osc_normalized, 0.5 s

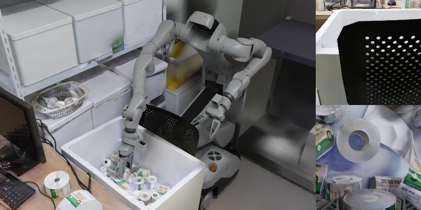R 657 20 85, 26 4 -96, 94 23 27, 70. L 339 254 288, 93 0 -36, 0 -100 0, 119. Camera 1482 1007 1381, -61 -56 -56, -67 74 0

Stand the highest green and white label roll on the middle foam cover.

[0.001, 0.000, 0.002, 0.000, 0.000, 0.002, 0.17, 0.000, 0.000, 0.000, 0.000, 0.000, 0.000, -0.98]
